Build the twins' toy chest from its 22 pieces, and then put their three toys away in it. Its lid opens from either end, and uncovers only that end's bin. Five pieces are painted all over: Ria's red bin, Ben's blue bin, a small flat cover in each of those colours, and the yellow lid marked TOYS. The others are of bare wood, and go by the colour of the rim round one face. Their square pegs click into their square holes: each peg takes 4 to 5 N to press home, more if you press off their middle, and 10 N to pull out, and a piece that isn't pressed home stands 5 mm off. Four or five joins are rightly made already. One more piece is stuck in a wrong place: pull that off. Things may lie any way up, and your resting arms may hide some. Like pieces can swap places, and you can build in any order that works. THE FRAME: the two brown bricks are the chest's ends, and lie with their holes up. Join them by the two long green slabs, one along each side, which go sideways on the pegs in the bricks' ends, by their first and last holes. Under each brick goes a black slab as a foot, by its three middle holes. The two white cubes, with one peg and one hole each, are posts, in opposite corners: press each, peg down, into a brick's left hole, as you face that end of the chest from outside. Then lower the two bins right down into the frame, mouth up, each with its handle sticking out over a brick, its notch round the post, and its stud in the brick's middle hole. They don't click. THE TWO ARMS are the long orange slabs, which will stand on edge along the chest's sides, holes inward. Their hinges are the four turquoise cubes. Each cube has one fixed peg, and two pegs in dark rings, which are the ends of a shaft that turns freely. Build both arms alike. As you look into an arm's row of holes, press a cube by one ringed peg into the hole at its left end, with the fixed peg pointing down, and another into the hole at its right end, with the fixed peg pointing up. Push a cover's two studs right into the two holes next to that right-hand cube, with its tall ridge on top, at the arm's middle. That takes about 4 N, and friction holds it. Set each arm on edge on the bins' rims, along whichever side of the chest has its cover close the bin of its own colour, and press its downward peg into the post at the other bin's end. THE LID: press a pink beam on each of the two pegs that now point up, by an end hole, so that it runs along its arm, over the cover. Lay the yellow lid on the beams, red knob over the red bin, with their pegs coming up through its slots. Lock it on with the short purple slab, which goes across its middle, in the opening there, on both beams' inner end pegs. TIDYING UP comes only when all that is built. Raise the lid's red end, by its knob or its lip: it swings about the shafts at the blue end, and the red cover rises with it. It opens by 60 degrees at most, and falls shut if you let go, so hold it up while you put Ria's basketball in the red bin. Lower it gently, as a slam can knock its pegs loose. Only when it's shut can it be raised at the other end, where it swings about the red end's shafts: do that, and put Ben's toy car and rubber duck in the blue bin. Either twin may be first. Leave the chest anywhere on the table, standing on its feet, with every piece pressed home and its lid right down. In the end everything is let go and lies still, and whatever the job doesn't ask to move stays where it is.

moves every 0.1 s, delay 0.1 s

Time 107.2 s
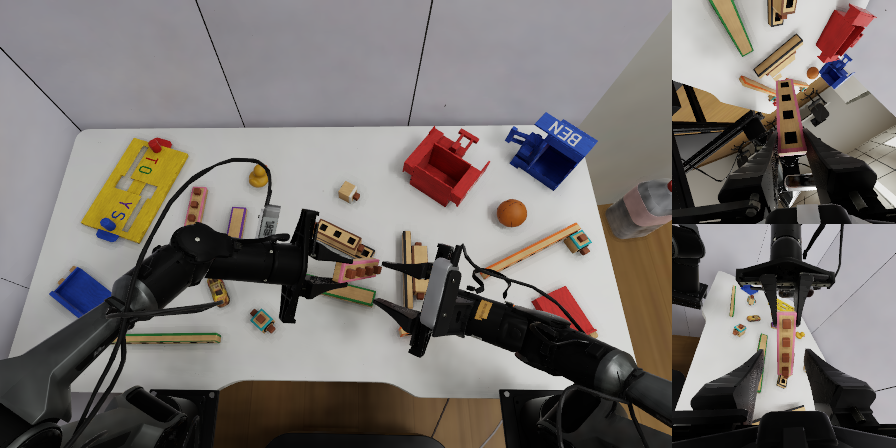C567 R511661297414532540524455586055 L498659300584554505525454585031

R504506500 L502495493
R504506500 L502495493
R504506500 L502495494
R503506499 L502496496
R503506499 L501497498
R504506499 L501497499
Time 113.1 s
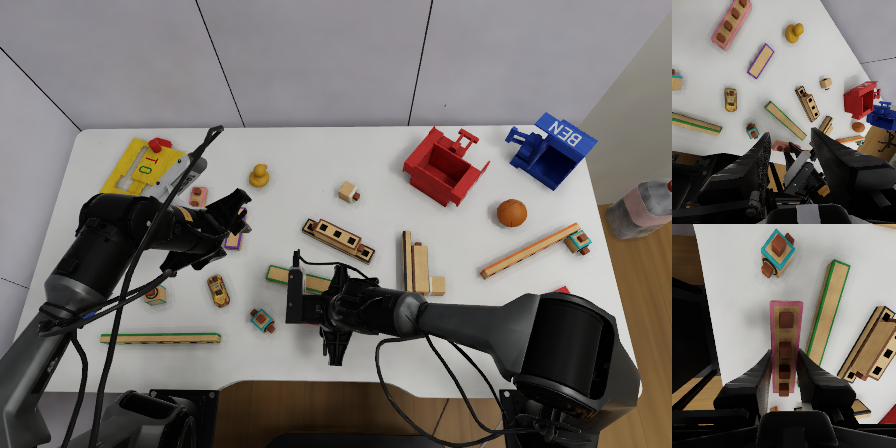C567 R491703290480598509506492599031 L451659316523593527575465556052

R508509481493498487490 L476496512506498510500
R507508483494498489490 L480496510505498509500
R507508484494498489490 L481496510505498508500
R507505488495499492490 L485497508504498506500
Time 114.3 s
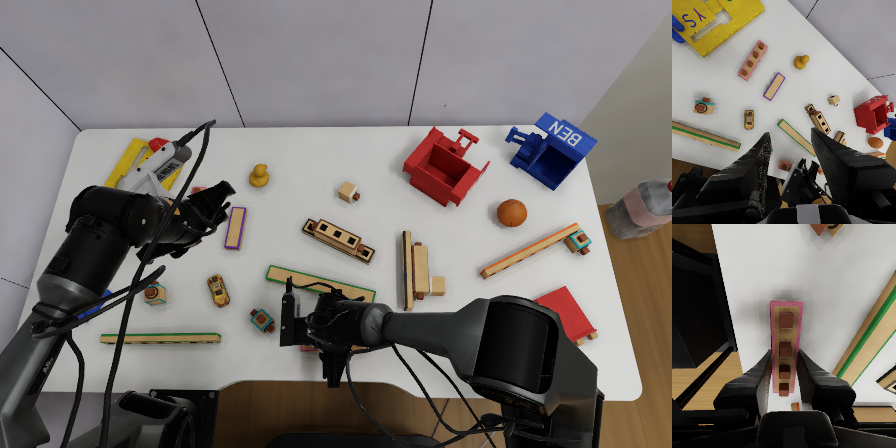C567 R494711280499600498503502600031 L443657320511593534579471554052

R503502499 L495501503
R502500500 L495501503
R502499500 L495501503
R502499500 L494501503
R502499500 L494501503
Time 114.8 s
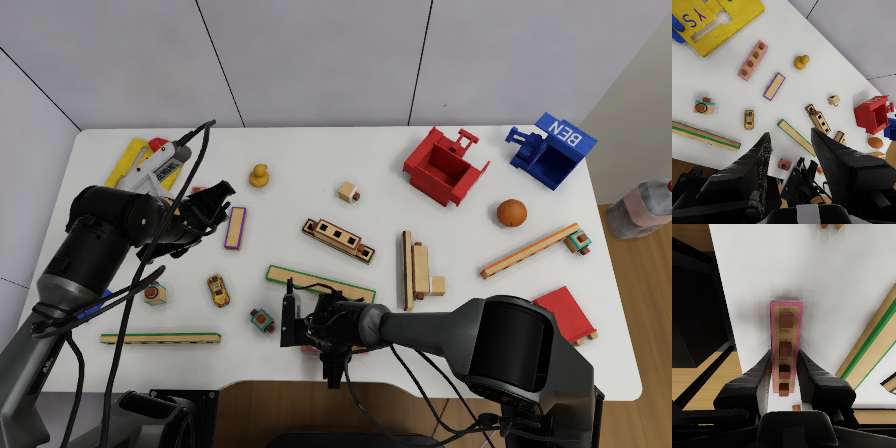C567 R495712280500600498503502600031 L442657320510594534579472554052

R502499500 L496501503
R502499500 L496501502
R502499500 L497500502
L497500502
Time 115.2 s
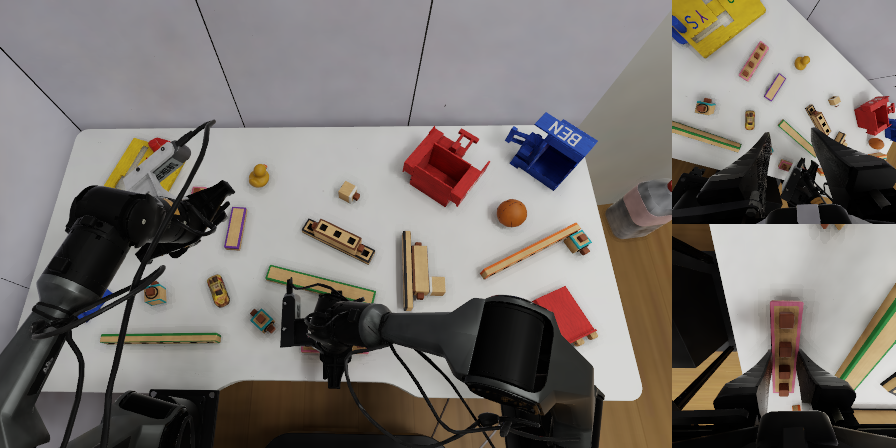C567 R495712280500600498503502600031 L442657320510594534579472554052

L497501502
L496501502
L496501502
L497501502
L497501502
L497501502
L497501502
L497501502
L497501502
L496501502
L496501502
L497501502
L498501502
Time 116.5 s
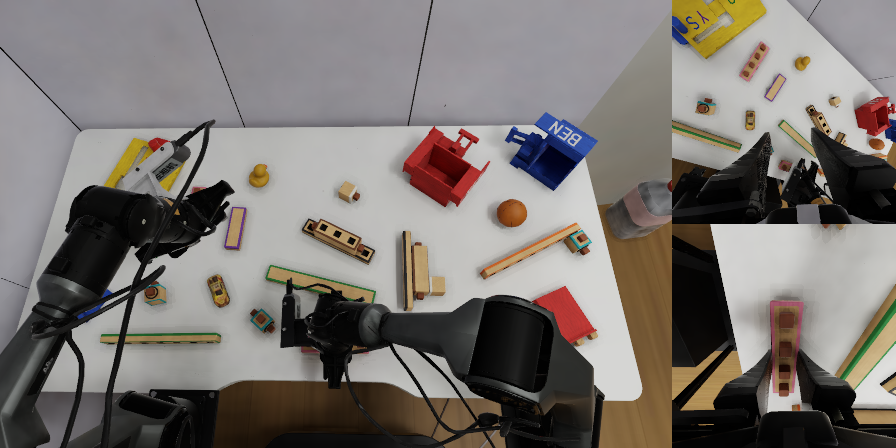C567 R495712280500600497502503600031 L442657320510594534579472554052

L498501502
L498500502
L498500502
L498500502
R499502500 L498501502
R498503500 L499501502
R497505499
R497507499
R498507499
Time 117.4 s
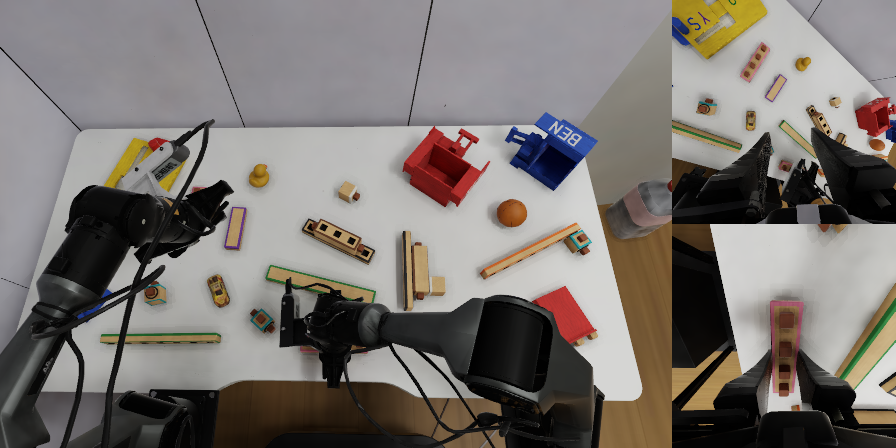C567 R494712280500600497502503600031 L442657320509594534579472555052

R498505499
R498504499
R499504498
R499504498
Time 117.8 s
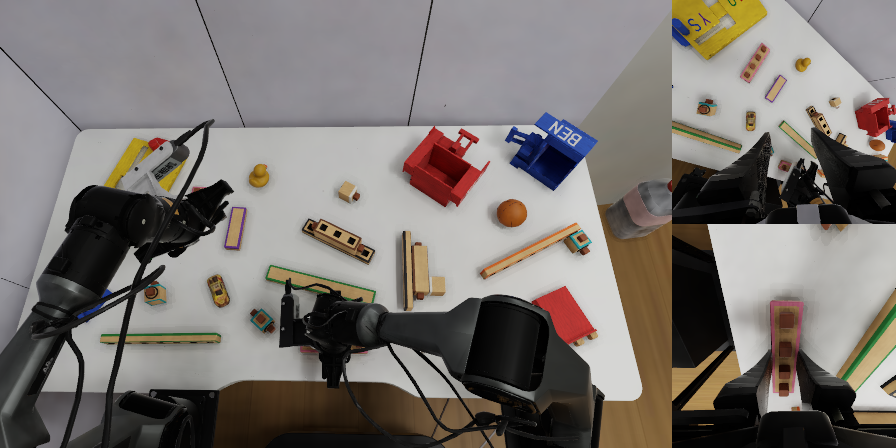C567 R494713280500600497502503600031 L441657320509593535579472555052

R499504498
R500504498
R500504498
R500504498
R500504498
R500504498
R500503498
R500503498
R500503498
R500503498
R500503498
R500503499
R500503499
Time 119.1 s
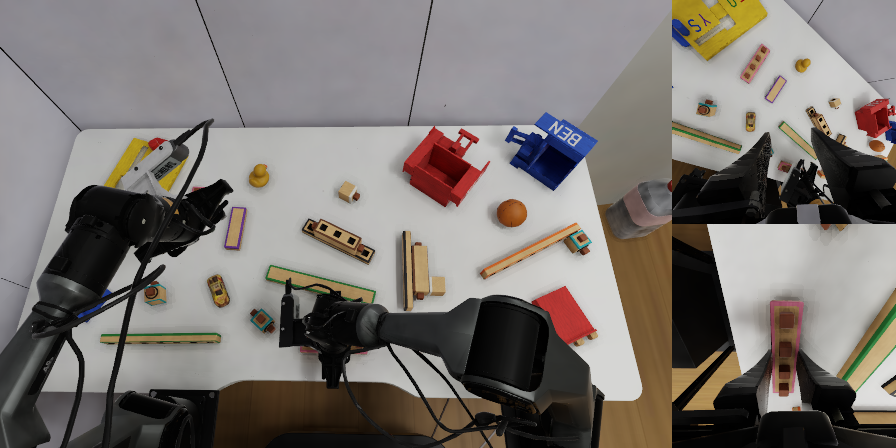C567 R494713280500600497503503600031 L441657320509593535579472555052

R500502499
R500502499
R500503499
R500502499
R500502499
R500503499
R500502499
R500502499500499499526
R500502499500499500526
R500502499500499500521
R499500502
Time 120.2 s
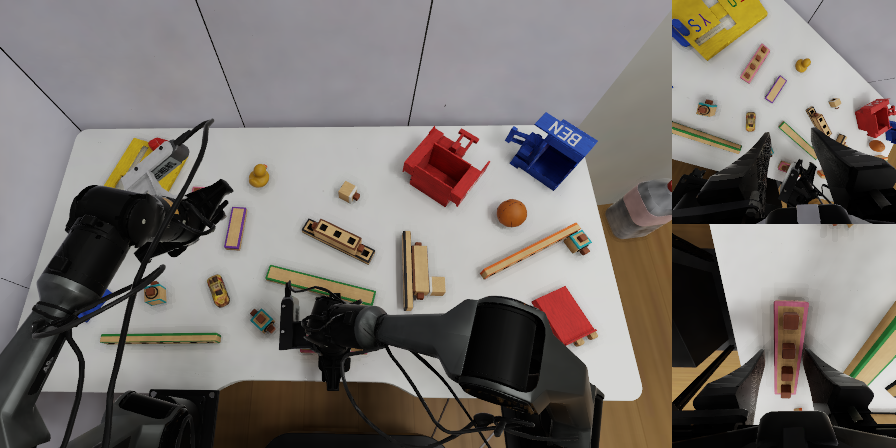C567 R494714279501600497502503600054 L441657320509593535579472555052

R500499503
R500499503
R500499503
R499485504 L489507501498496500488
R499470505 L478516502495493500488
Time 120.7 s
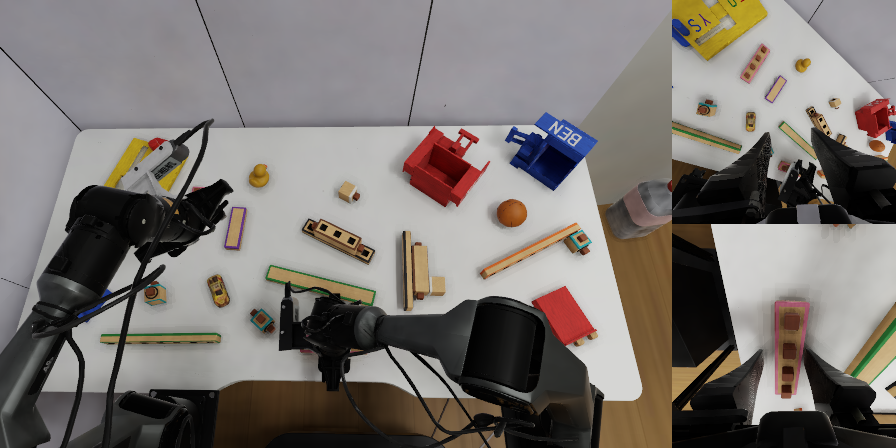C567 R494714279501600497502503600055 L441657320509593535578472555050

R499468505 L479515502495494500493
R496467516501504504500 L477517501495493500500
R494469528502508507500 L475518499495492499500
R492469537502510510500 L470521499494491499500
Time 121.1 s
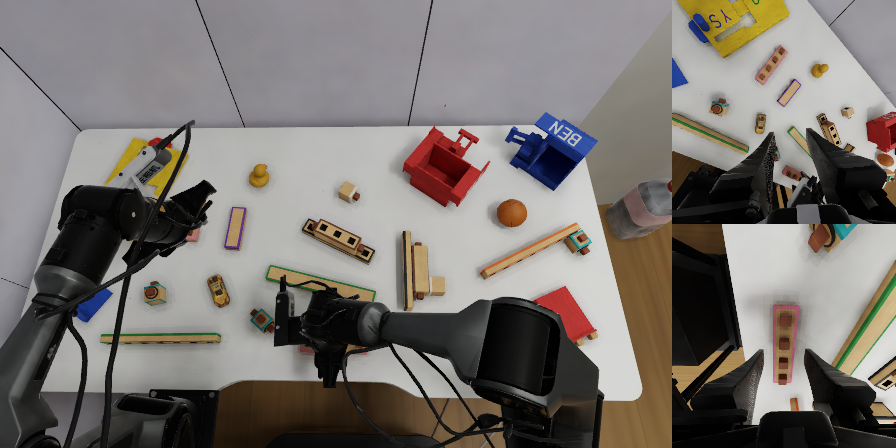C567 R492707281499600498503502600055 L432662320504595530573477564041

R494475528502508507500 L480515499496494499500
R496479530501508507500 L480514497496494499500
R498481534502509508500 L476515495496492498500
R499480541502511509500 L471519494494490498500
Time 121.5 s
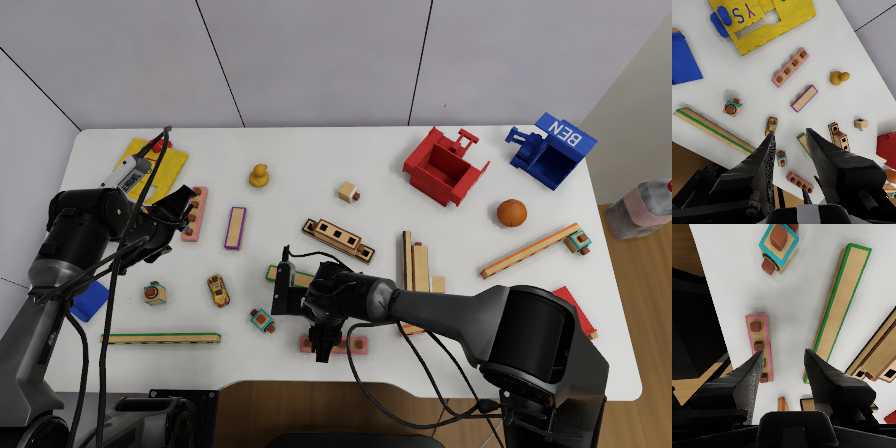C567 R490701291491600500512501599055 L423668319502597525566480572041

R499482533502508507500 L479515496496493498500
R500483535502508507500 L480515494496493497500
R502484539503509508500 L477516491496492497500
R503484544503511509500 L473519488495490496500
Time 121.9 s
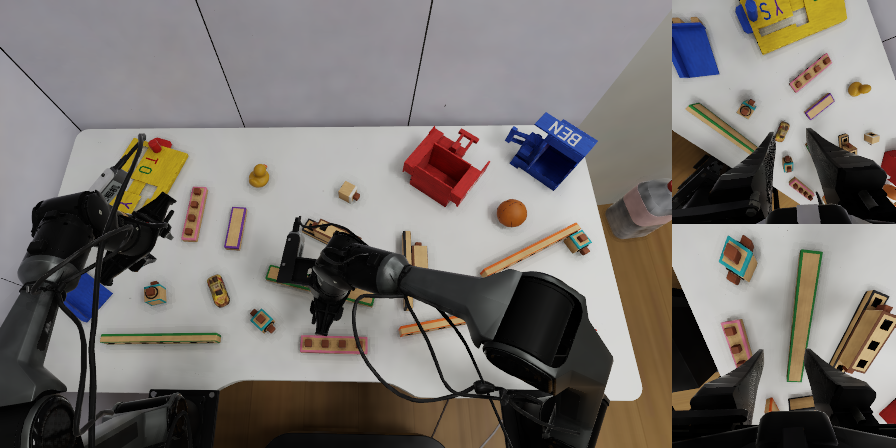C567 R491699301486599502522501598055 L414674316501598519557484580041

R503487536503509507500 L481514491496493497500
R506490535503509506500 L482514490496492497500
R510495537502509506500 L480516487496491496500
R513497542502511506500 L476520483495489495500
